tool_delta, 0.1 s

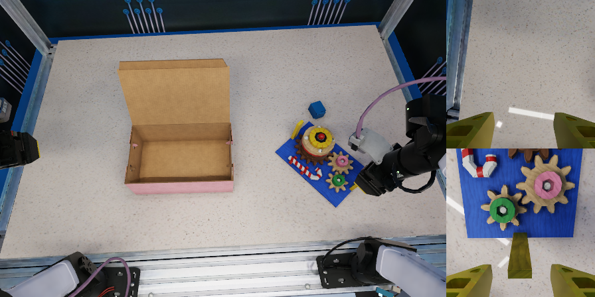R 328 601 211, -11 99 13, 74 0 67, 43. L -422 505 224, -8 94 33, 97 0 23, 44. Camera 696, -1 91 42, 100 1 0

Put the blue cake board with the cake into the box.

R498499509500500500501 L500500500500500500501
